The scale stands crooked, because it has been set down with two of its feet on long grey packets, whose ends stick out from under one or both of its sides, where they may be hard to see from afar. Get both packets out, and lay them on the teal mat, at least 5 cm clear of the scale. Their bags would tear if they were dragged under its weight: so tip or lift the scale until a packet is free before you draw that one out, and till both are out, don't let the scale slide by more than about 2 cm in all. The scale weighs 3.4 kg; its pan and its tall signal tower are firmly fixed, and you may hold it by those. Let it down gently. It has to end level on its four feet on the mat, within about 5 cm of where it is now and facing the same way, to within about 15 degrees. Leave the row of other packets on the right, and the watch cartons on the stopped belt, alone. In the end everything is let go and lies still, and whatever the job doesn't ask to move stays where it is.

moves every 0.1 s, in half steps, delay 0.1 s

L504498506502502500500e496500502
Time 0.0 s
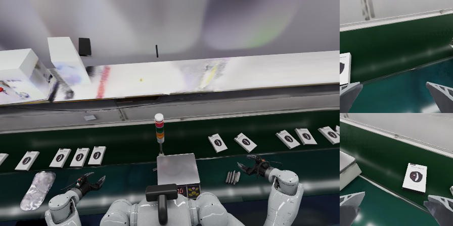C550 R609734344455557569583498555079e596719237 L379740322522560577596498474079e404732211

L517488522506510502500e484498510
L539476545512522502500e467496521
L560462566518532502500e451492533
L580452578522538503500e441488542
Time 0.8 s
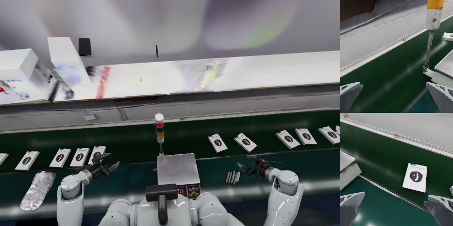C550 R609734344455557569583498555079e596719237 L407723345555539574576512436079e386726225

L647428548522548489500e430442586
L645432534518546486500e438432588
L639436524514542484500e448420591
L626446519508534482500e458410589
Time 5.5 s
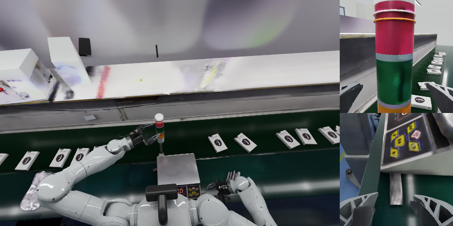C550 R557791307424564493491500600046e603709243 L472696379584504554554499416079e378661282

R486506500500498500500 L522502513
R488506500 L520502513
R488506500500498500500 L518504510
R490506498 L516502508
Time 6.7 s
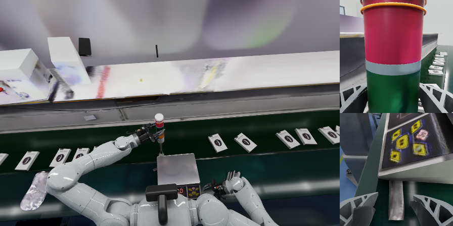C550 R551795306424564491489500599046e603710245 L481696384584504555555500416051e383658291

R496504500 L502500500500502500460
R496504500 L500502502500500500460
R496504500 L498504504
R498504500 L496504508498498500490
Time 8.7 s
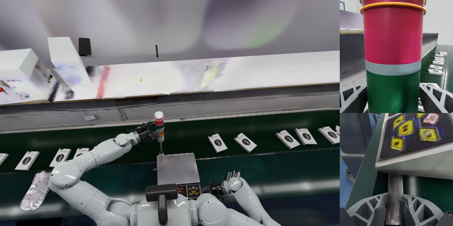C550 R549799306424564491488500599019e604711248 L480698388584506554554496416051e385658294

L496504506
L496504506
L496504506
L496504506
L496504506
L496504504
L496504504
R512498502 L496504504
R524496503 L496504504
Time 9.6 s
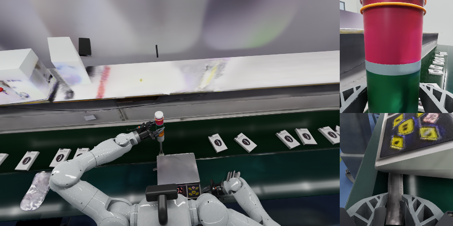C550 R550798306424564491488500599019e604711247 L480698389584506554554496416051e385658294

R530498503 L496504504
R530500505 L496504504
R530502505 L496504504
R530502505 L496504504
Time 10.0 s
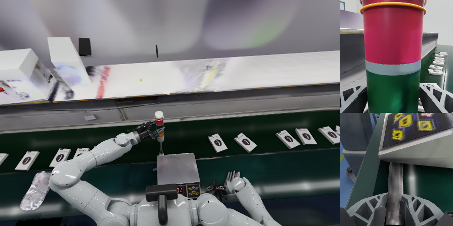C550 R555798306424564491488500599019e604711248 L480698389584506554554496416051e385658294

R528500505 L496504504
R528498507 L496504504
R530500507 L496504504
R530500507e510486518 L496504504
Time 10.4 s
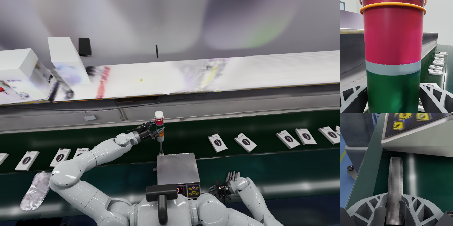C550 R561798307424564491488500599019e605710249 L480698389584506554554496416051e385658294

R530500507e509484520 L496502498
R530500505 L496502492502498500490
R528500507 L496500490504498500490
R528500511 L496500490
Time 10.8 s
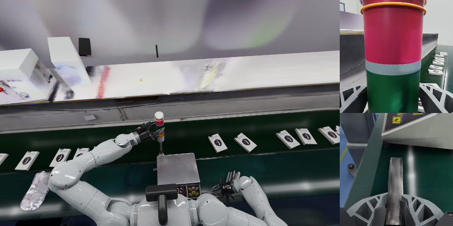C550 R566798308424564491488500599019e606708252 L480697387584505554554497416051e385658293

R526500511 L496502490502500502490
R524500511 L496502492
R520500511e507488526 L496502492502498500490
R520502511e507486526 L496500492
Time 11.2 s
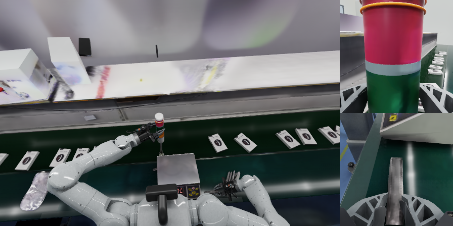C550 R571798311424564492489499599019e607707255 L481697385584505554554499416051e384658292

R518502504 L496502494502498500490
R516502504 L496502496
R514500506 L496502498
R514500506 L494502498500498502490
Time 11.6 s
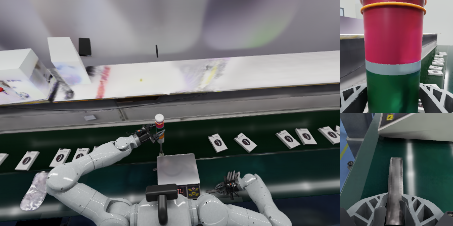C550 R574798312424564491489500599019e608706259 L481696383584503554554501416051e383658291

R512500506 L494502498
R512502506 L494502498
R510502506 L494504498502498500490
R510500504 L496502500
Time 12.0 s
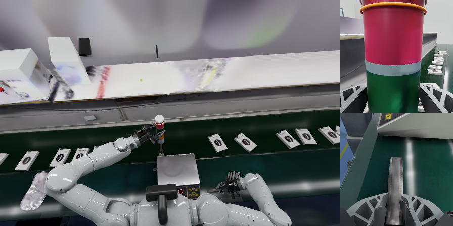C550 R577798313424564491489500599019e608705261 L481696381584504554554502416051e383657290

R508500504 L494504500
R508500504e504490516 L494504500
R508500504e504490516 L494504500
R508500502 L494504498500498500490
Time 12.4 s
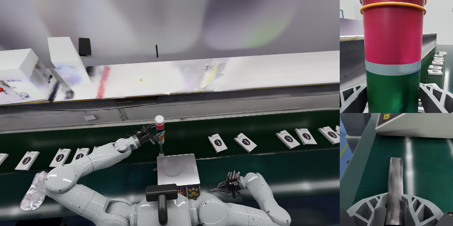C550 R578798314424564492489499599019e609704263 L481696381584503554554503416051e383657289

R506500502 L496502498
R506502502 L496502500
R506502502 L494504502
R504500504 L496502500500498500490
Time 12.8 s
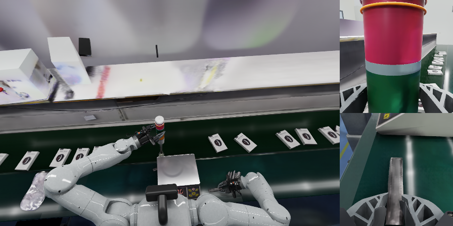C550 R579798314424564491488500599019e609703265 L481696380584503554554504416051e382657288

R504500504
R504500502 L496502502
R506500504 L498502502500500500490
R506500504 L498500500
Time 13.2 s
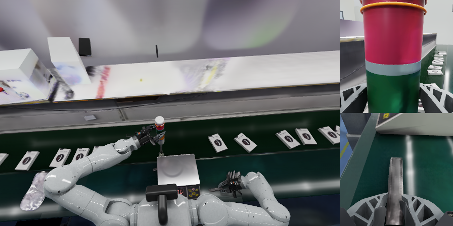C550 R580798315424564491488500599019e609703266 L482695379584503554554504416051e382657288

R504500504 L498500500
R504500502
R506500504
R504500504
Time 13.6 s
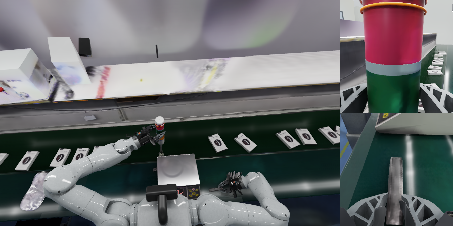C550 R581799315424564491488500599019e609703267 L482695379584503554554504416051e382657288

R504500504
R506500504
R504500504
R502500502
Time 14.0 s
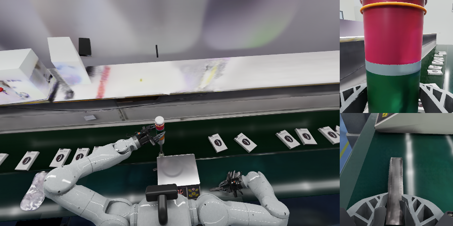C550 R581799316424564491488500599019e609703268 L481695379584503554554504416051e382657288

hold
hold
hold
R502500502500500500522 L500500502500500498529
R502500502500500500522 L500500502500500498529
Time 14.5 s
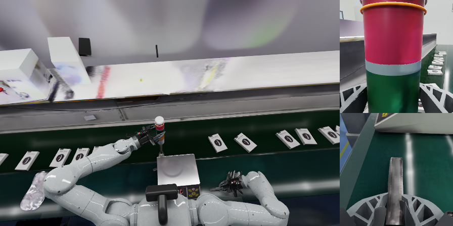C550 R582799316424564491488500599021e609703268 L481695379584502554554504416053e382657288

R500500500500500500517 L502500500500500500523
L502500498500500500505
hold
hold
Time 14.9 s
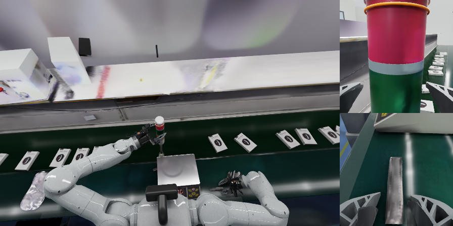C550 R582799316424564491489500599040e609703268 L481695380584502555554504416078e382658288

hold
R500490500500498500539 L492486492
R502480500500498500539 L480474485
R506464502500500500524 L463454479
R510454500500502500505 L453440471
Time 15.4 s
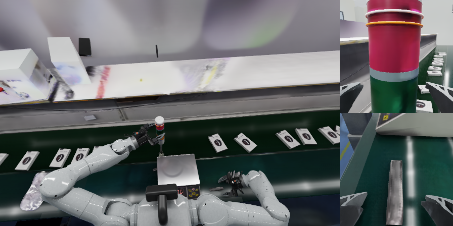C550 R582796316424564490487501599076e609703266 L478692377584503554554503416078e380658283

R516452506 L449430469
R520454507 L449430469
R512474504 L468456483
R504492502 L490482496
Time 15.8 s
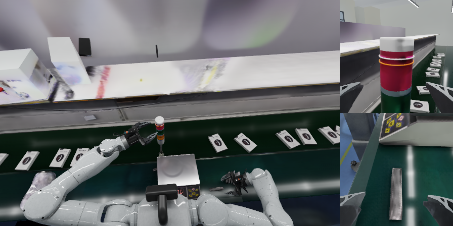C550 R585787316424564491488500599078e608704260 L469680371584503554554504416078e374663269

hold
hold
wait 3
L498516502498500502500e500502504
L492556510496500510500e500506514
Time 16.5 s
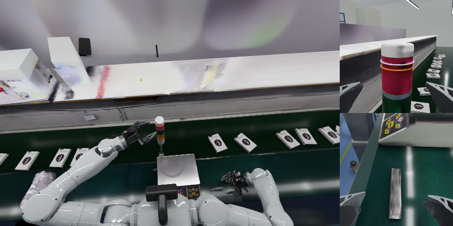C550 R585786316424564491488500599078e608704260 L468679371584502554554504416078e373664268

L484614518489500520500e497514528
L473666519483500528500e495522540
L466708509477502533500e495532546
L458736489475504537500e495540548
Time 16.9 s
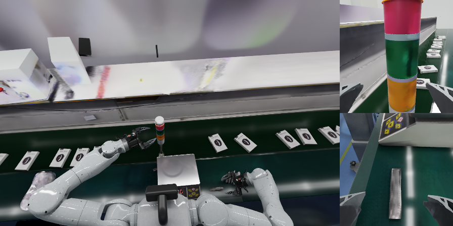C550 R585786316424564491488500599078e608704260 L465706373583521552552507415078e373667273

L453750465473508539500e495546546
L450752439471512539500e495550542
L448736419473514535500e495552536
L451708405475514531500e495550526
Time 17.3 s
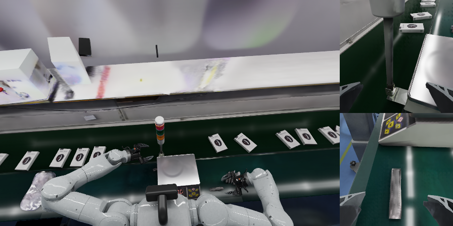C550 R585786316424564491488500599078e608704260 L455756364575553539543506410078e372676282

L455672405479514527500e498544518
L466626419483512520500e498534512
L477576449490508512500e500522508
L490530482496502504500e500510502
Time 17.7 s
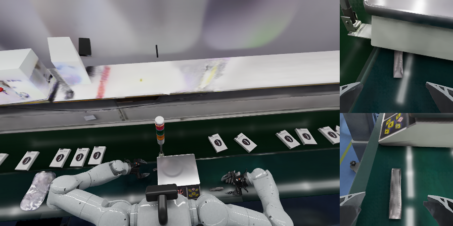C550 R585786316424564491488500599078e608704260 L447787346568570524533500406078e371684285

L498506498
hold
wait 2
R492494512502500502500e500498504
R473480541508504506500e502496510
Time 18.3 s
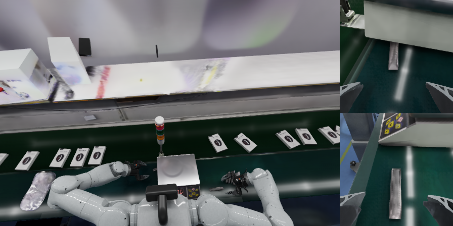C550 R585786317424564491488500599078e608704260 L447789345567570523533500406078e371685286

R444456583518508512500e504492518
R417428616524510519500e505490528
R392400633527512525500e505486536
R372374643529514531500e505482542
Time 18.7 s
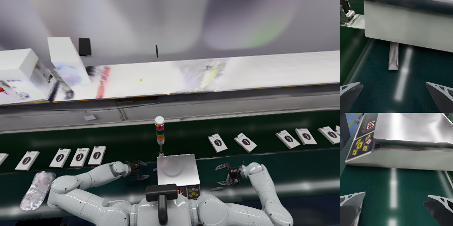C550 R572774336417555506498486599078e609702264 L447789345567570523533500406078e371685286

R356354636525514537500e503480548
R347340622521514539500e503478554
R341330604517514540500e499476554
R342334578509512540500e496476556
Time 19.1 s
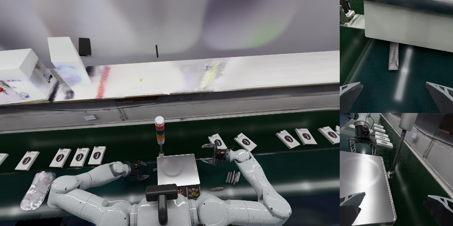C550 R543742365407527526519471594078e609698274 L447789345567570523533500406078e371685286

R347346552501508538500e494476556
R353362530495506534500e492476556
R364386512489506528500e491476552
R378404497485504522500e489474546
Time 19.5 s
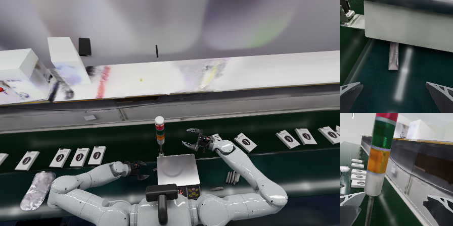C550 R513712377407501536535481592078e608693284 L447789345567570523533500406078e371685286

R390428483486502518500e489476542
R407448475486500512500e489480536
R425468472486500506500e489484528
R447478477492500504500e491488520
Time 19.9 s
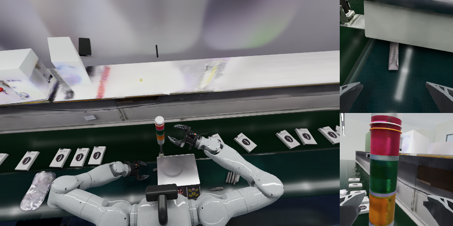C550 R492698375408495540540496592078e606689292 L447789345567570523533500406078e371685286

R468488483496498502500e496494514
R486496494e498498506
R496500498
hold
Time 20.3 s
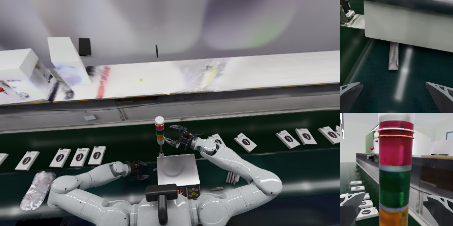C550 R487696372408495540540500592078e605688295 L447789345567570523533500406078e371685286

hold
hold
R488500504 L506502504500500500467
R478500507 L516504506500500500467
R474500509 L522504507500502500480
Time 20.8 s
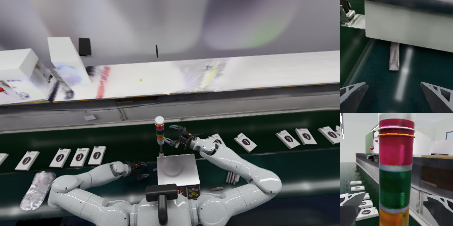C550 R485696373408495540540500592078e604687296 L447790346567570523533500406057e371685287

R474500511 L522504505
R474500511 L520506507
R474500509 L520506507
R476500511 L520504507
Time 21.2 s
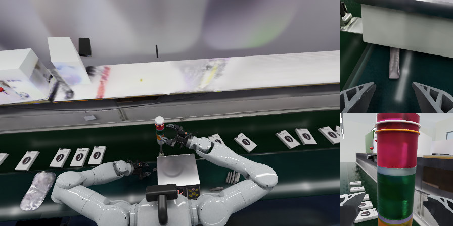C550 R480696375408495540540500592078e602685302 L451791347567571523533500405045e373685291

R476500511 L518504504
R476500511 L516506504
R474500511 L516506504e515492526
R478498509500500500486 L516504504e515490526
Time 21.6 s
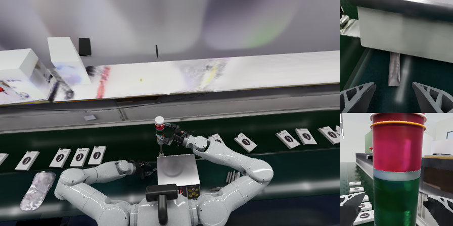C550 R475696377408495540540500592078e599683307 L455792348567570523533500405045e375685295

R482498508500500500486 L512506502
R488498508500500500492e488482514 L510504504
R490500506e490482510 L512504502
R496500504500500500460 L512504504
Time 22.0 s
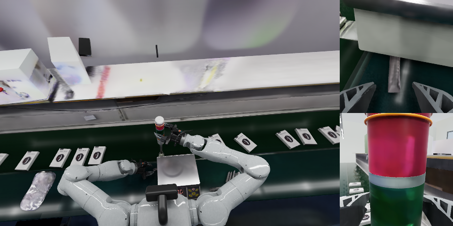C550 R471696378408495539539500592065e596681310 L457793349567571523532500405045e377684299

R500498502500500500460 L510504502e515492520
R500500502500500500460 L510504502e517488522
R500500500500500500460 L506504502
R494498492502500498460 L506504502
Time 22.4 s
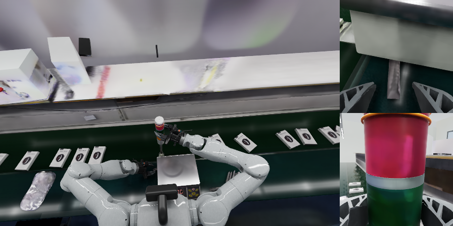C550 R471696379408495539539500592051e595680311 L459794350567571523532500405045e380684302

R488498486504500498490 L506504502
R484496482504498496490 L508504502
R484498482504498496490 L508502502e514492516
R487496480504498496490 L508502502e516490518
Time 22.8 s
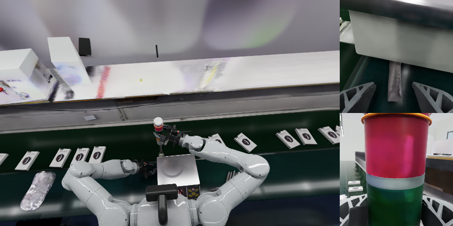C550 R470696377408496540540498592051e595680311 L460795350567570523533500405045e381684304

R486496482504498498490 L504504500
R490492486504498500490 L502504502
R492488488504498502490 L504504500
R494486490 L504502502
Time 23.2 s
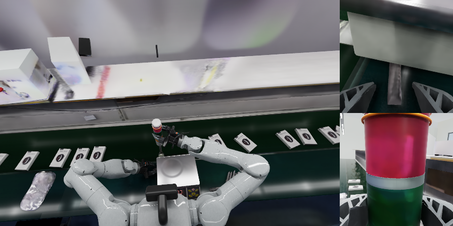C550 R468695375408497540540495592051e595679311 L460796351567571523532500405045e383683306

R496482490504498502490 L506502502e516490516
R496480488506498504490 L506502500e518490518
R496480488506498504490 L500504500
R498478488506498504490 L500504502
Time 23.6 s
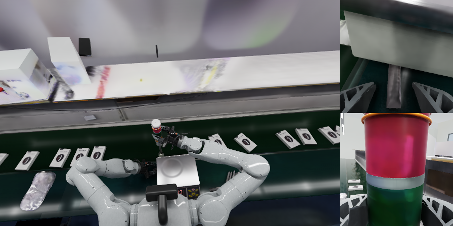C550 R468695374408496540540494592051e595679311 L461796351567570523532500405045e385683309

R498478488506498504490 L502504500
R498478488504498502490 L504504500
R498480488 L506502500e514494514
R498478488506498504490 L504502500e516492514
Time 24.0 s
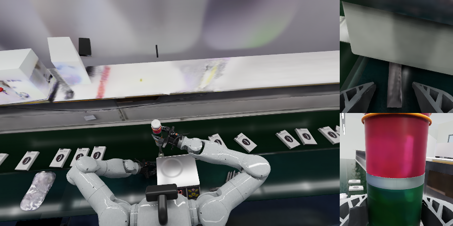C550 R468694372408496539540493592051e596679310 L462797351567570523533500405045e385683309

R498480490506498504490 L500504500
R500482492504498504490
R500480492 L502502500
R498480490506500504490 L504504500
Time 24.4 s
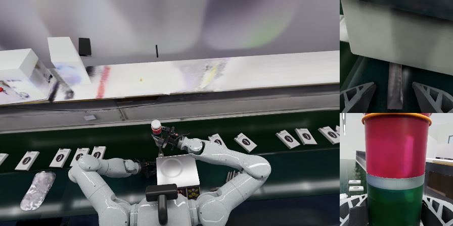C550 R468693372408495539539493592051e596679310 L462798351567571523532500405045e387682311

R498482490 L502504500e514494512
R498480490 L502502500500500500489e516492512
R500480492 L498504500500500502489
R500482492 L500502500500500500494
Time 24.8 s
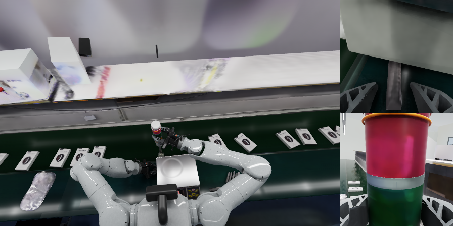C550 R468693371408494539540492591051e596679309 L462798351567571523532500405038e389682313

R500482492 L500500500500500500465
R498482490 L500500500500500500466
R498482492504498502490 L500500498500500500481
R498482492 L500500498500500500484e514492510
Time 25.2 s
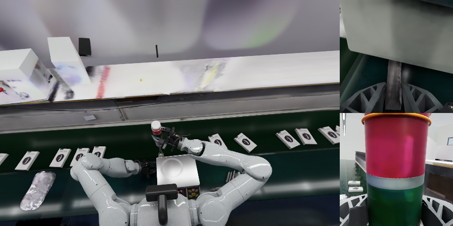C550 R468692370408494540540492591051e597679309 L462798351567571523533500405016e389682313

R500482490506498502490 L502500498500500500484e516490512
R500482490506498502490 L500500500500502500484
R498484492
R498484494
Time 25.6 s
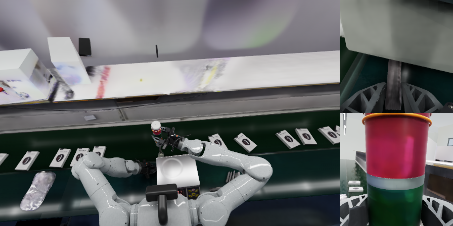C550 R468692369408494539540491591051e597679308 L462799351567571523532500405016e391681314

R498484494
R498484494
R498484494
R498484494
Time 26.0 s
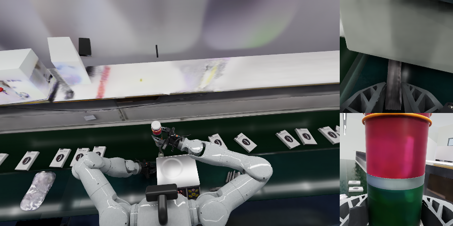C550 R468692369408494539540491591051e597679308 L462799351567571523532500405016e391681314

R498484494
R498484494
R498484494 L490498496
R498484494 L478496491
R498484494 L472496489
R498484494 L474498489
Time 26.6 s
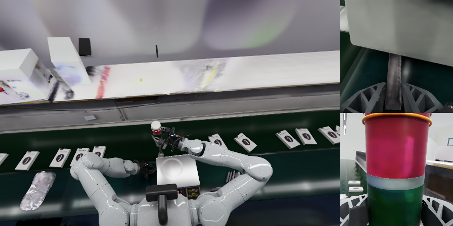C550 R468692369408494539540491591051e597679308 L459798350567571523532500405016e390680313

R498484494 L474500487
R498484494 L474500487
R498484494 L474500487
R498484494 L474500489
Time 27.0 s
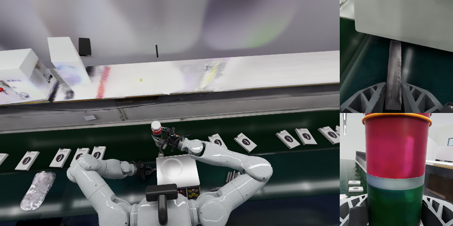C550 R468692369408494539540491591051e597679309 L454798348567571523532500405016e387679310

R496490500502498502490 L472500489
R496494508500498502490 L472500491
R496496512 L472498491
R498496512500498502490 L472498491
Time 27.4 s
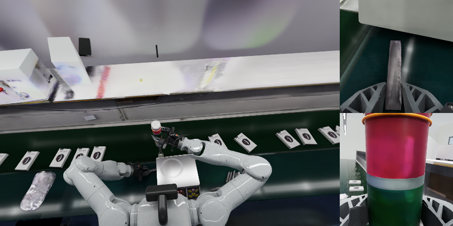C550 R468693371408495539539492592051e596679309 L448798346567570523532500405016e385678307

R498494508500498502490 L470500491
R498494508500500502490 L470500491
R498494508 L472500491
R498494508500498504490 L476500491
